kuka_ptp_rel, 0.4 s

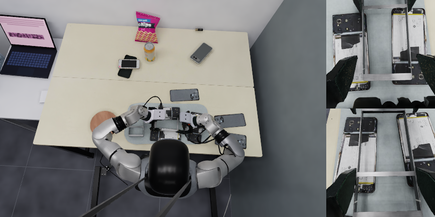R joints -39 -54 42 -7 28 23 54, 248 -43 48, -3 76 -65, 100 2 -3, 76. L joints -62 60 -57 -18 -37 43 -48, 247 49 71, 0 -59 -81, -100 -2 1, 81. Camera -22 26 1009, 34 1 -94, 7 -100 1

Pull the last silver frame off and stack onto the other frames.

R: PTP_REL {A1 0.01, A2 -0.02, A3 0.00, A4 0.00, A5 0.00, A6 -0.09, A7 0.00}
R: GRIP(61.0)
L: PTP_REL {A1 2.21, A2 -1.21, A3 -1.01, A4 1.88, A5 2.23, A6 -2.43, A7 0.65}
L: GRIP(81.8)
